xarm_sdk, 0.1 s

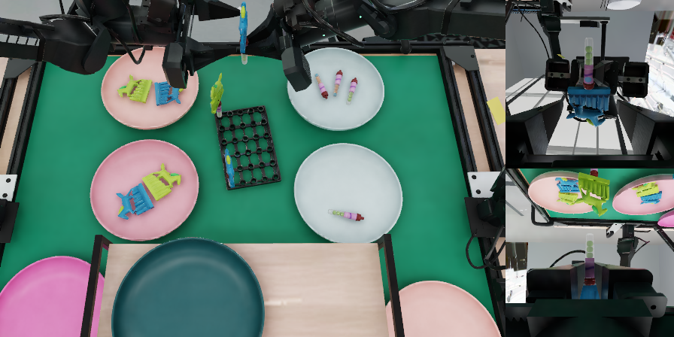R 223 -11 208, -6 91 -40, -100 -7 -1, 10. L 225 15 242, -7 -100 0, 100 -7 0, 67. Camera -220 -14 749, 39 -1 -92, -1 -100 0
right.set_servo_cartesian([222.9, -11.3, 208.0, -178.4, 66.1, -84.4])
right.set_gripper_position(105)
left.set_servo_cartesian([225.1, 14.6, 241.5, -0.9, 89.8, -95.2])
left.set_gripper_position(713)

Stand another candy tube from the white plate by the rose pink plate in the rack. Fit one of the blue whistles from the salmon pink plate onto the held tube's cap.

right.set_servo_cartesian([223.0, -11.3, 208.2, -178.2, 66.2, -84.1])
right.set_gripper_position(0)
left.set_servo_cartesian([225.4, 26.1, 248.5, 17.9, 89.6, -76.5])
left.set_gripper_position(726)
